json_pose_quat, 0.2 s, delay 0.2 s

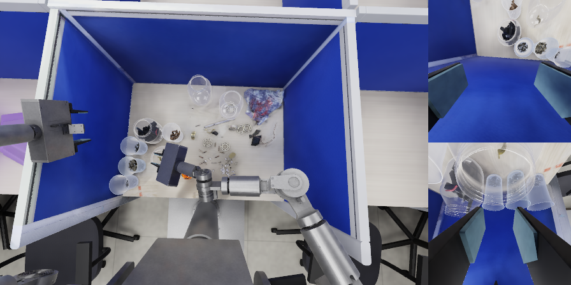R 357 192 221, 17 74 -64, -97 23 0, 34. L 452 372 420, 29 -3 -96, -96 -1 -29, 82. Camera 343 -50 982, 12 0 -99, 2 -100 0
{"right": {"position": [0.357, 0.192, 0.221], "rotation": [0.330, -0.563, 0.711, 0.262], "gripper": 0.034}, "left": {"position": [0.452, 0.372, 0.420], "rotation": [0.094, -0.701, 0.698, -0.114], "gripper": 0.082}}

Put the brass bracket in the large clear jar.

{"right": {"position": [0.357, 0.184, 0.223], "rotation": [0.326, -0.573, 0.707, 0.257]}}
